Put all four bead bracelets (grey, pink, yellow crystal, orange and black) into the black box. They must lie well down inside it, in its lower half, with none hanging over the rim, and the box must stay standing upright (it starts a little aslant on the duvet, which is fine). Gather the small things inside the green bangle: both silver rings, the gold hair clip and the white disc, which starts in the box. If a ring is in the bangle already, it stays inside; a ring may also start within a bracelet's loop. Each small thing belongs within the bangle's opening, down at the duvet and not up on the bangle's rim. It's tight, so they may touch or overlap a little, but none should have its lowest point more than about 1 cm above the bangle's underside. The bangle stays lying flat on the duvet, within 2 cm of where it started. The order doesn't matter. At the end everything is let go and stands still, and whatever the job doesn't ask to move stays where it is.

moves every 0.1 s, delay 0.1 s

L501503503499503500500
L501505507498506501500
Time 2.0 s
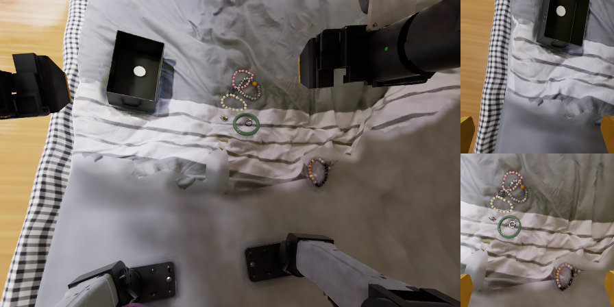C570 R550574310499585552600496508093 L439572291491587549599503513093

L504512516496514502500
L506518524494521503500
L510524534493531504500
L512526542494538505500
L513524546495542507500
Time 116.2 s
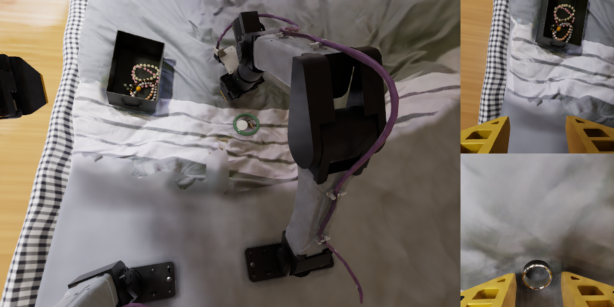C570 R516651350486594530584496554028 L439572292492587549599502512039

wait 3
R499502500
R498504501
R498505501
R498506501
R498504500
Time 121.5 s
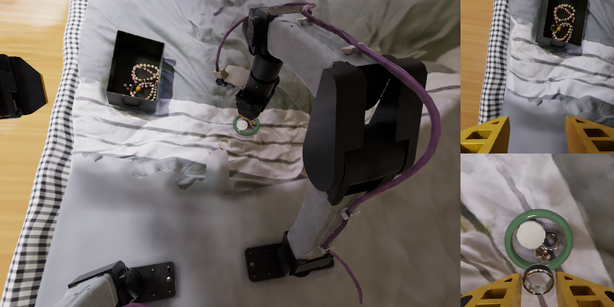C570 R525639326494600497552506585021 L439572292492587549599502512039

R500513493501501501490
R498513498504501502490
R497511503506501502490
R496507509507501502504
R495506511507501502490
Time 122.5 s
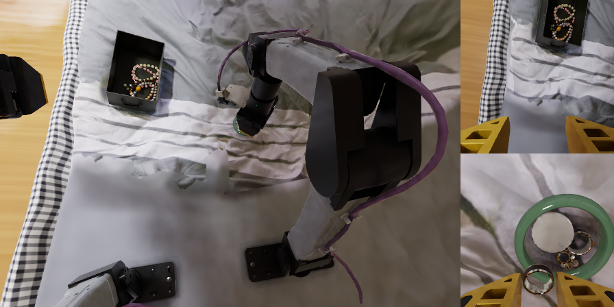C570 R526647319495600493552508585021 L439572292492587549599502512039

R495505510505501502490
R495503510505501502504
R495501511505501502500
R495501510504501502490
R496501509504501502490
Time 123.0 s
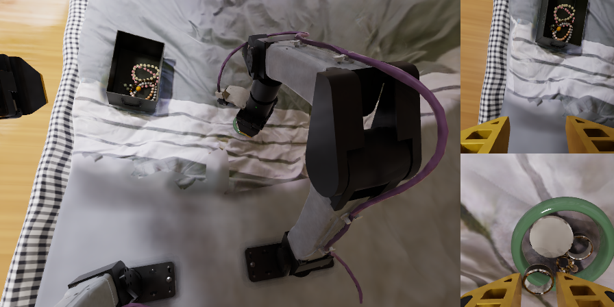C570 R526648319494600495552508585021 L439572292492587549599502512039

R496501509504501502490
R496501508504501501490
R496501505502501501504
R497501503
R499500501500501501490
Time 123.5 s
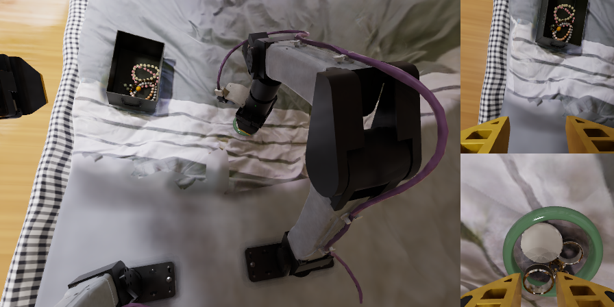C570 R526648321494600498553505585021 L439572292492587549599502512039

hold
hold
R496500499500500501504
R494500500500500501490
R495500500500500500493
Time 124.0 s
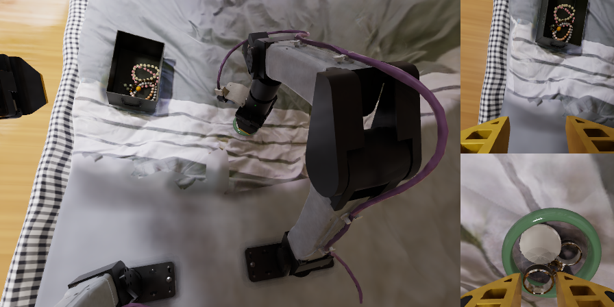C570 R525648322493600499553505584021 L439572292492587549599502512039

R496500500500500500493
R496500500500499500493
R497500500
R497500500
R497500500
R497500500500499500514
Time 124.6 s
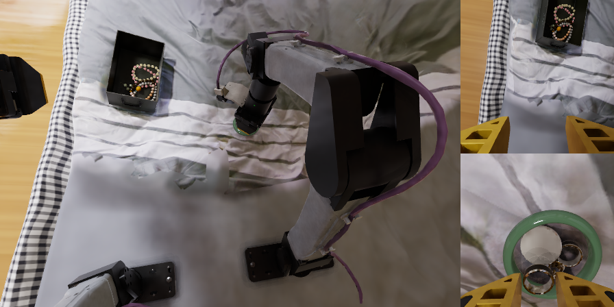C570 R525648321493600499554505584021 L439572292492587549599502512039

R498500500500499500508
hold
hold
hold
hold
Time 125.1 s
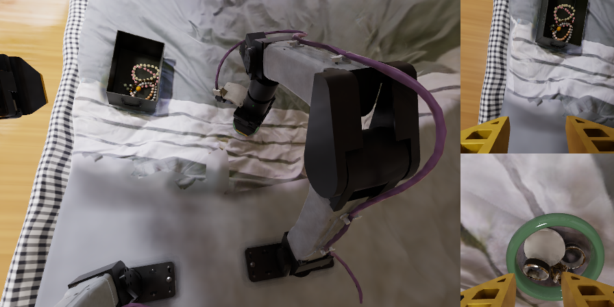C570 R524648321493600499553505584029 L439572292492587549599502512039

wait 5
R500495501
R501490502
R503477503
R506467502
R513459501497500500517
R519454499497500500517
R521461496496500500514
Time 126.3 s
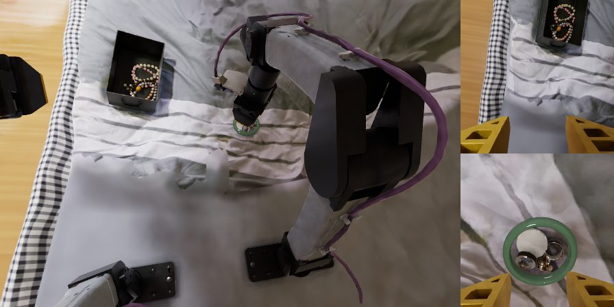C570 R524640326493600502553502585040 L439572292492587549599502512039

R519469491496500499505
R513481488495499499500
R508488487496499499500
R507490490497500499500
R507491492
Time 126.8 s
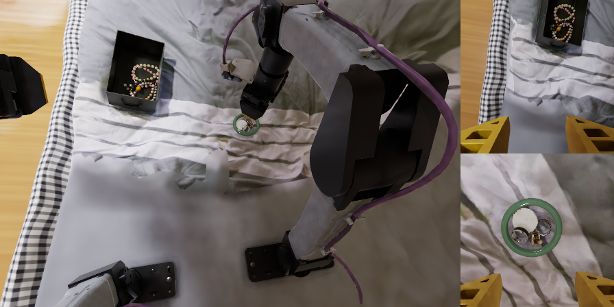C570 R528633327493600500553504585049 L439572292492587549599502512039

R507491493
R506491494
R506491495
R504493498
R503496499
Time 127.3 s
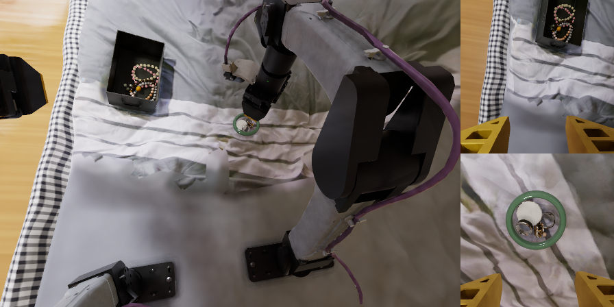C570 R529631325493600498553505584049 L439572292492587549599502512039

hold
hold
hold
hold
hold
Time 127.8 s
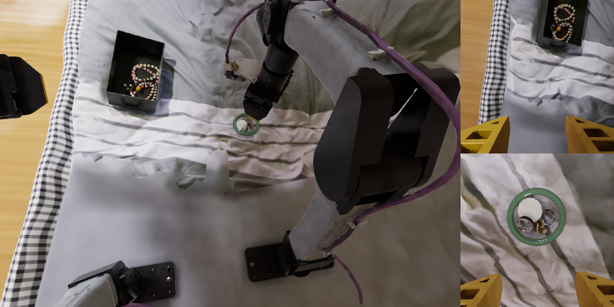C570 R529630325493600498553505584049 L439572292492587549599502512039

hold
hold
hold
hold
hold
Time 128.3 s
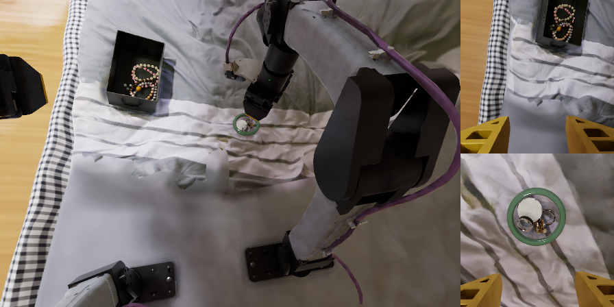C570 R529630325493600498553505584049 L439572292492587549599502512039

hold
hold
hold
hold
hold
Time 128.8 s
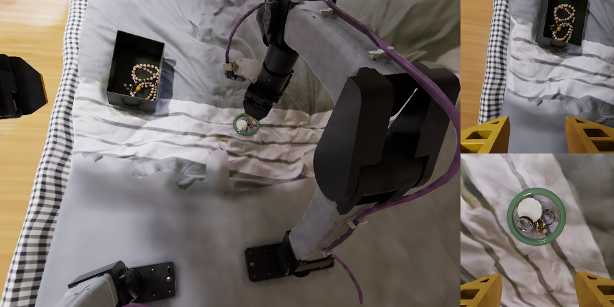C570 R529630325493600498553505584049 L439572292492587549599502512039

done
